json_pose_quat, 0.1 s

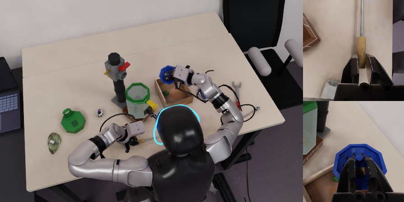R 405 -114 166, 70 60 -40, 71 -53 46, 11. L 197 94 44, -1 -50 -87, -100 1 0, 13. Camera -237 159 1067, 50 -15 -85, -29 -96 0
{"right": {"position": [0.405, -0.114, 0.166], "rotation": [0.048, -0.681, -0.484, -0.547], "gripper": 0.011}, "left": {"position": [0.197, 0.094, 0.044], "rotation": [0.184, 0.680, -0.686, 0.181], "gripper": 0.013}}

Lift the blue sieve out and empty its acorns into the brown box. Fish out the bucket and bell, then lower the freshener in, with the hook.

{"right": {"position": [0.417, -0.144, 0.142], "rotation": [-0.080, -0.665, -0.489, -0.559], "gripper": 0.000}, "left": {"position": [0.199, 0.093, 0.047], "rotation": [0.187, 0.681, -0.684, 0.184], "gripper": 0.000}}
